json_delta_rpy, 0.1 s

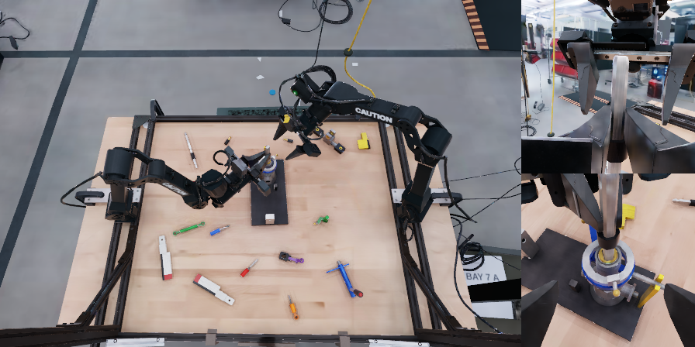R 163 -50 172, -34 64 -69, 89 45 -3, 74. L 130 1 184, 67 -74 9, -74 -67 0, 9. Camera -300 -2 1023, 40 2 -92, 1 -100 -2

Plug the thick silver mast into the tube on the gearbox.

{"right": {"grip": 0.94}, "left": {"position": {"x": 0.1, "y": 0.0, "z": -4.3}, "rotation": {"roll": -0.1, "pitch": 0.1, "yaw": -0.3}, "grip": 0.00}}
